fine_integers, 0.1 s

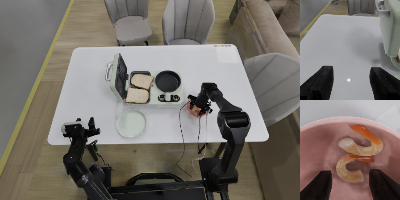R 373 -238 36, -6 9 -99, -65 -76 -3, 43. L 226 334 218, 92 9 -37, 10 -100 -1, 43. Camera -84 15 957, 50 2 -87, 1 -100 -2
37294,-23761,3559,-28844,10592,1295,4293,22648,33364,21839,-25478,-1093,-17205,4344

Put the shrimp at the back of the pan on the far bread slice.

37149,-23649,2916,-28854,10557,1174,4146,22629,33355,21843,-25481,-1103,-17213,4230
